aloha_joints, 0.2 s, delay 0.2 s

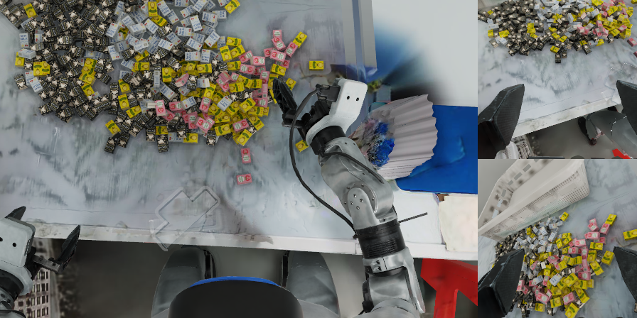R joints -19 -18 11 1 63 25 -15, 378 -96 170, 86 32 -40, 3 -81 -59, 82. L joints 19 19 56 -35 4 41 -81, 168 285 197, 76 -31 -58, -36 -93 2, 82. Camera 97 5 1076, 18 0 -98, -2 -100 0
[0.336, 0.326, 0.974, -0.613, 0.062, 0.713, -1.421, 1.00, -0.339, -0.306, 0.187, 0.017, 1.094, 0.432, -0.256, 1.00]

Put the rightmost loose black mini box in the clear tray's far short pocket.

[0.336, 0.326, 0.974, -0.613, 0.062, 0.713, -1.421, 1.00, -0.528, -0.295, 0.452, 0.190, 1.368, 0.377, -0.695, 1.00]
